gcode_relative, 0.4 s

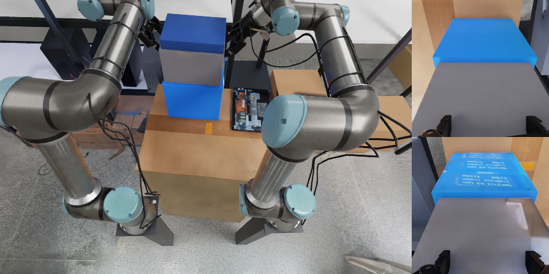R 585 -63 381, 7 61 -79, -99 11 0, 88. L 611 192 383, -6 -61 -79, 99 -11 0, 87. Camera -192 48 983, 50 -3 -86, -2 -100 3

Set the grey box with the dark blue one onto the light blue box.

T1 G91 G1 X-2.9 Y-22.6 Z6.8
T2 G91 G1 X1.9 Y22.2 Z6.3 A0.0 B0.0 C0.0 S87.1
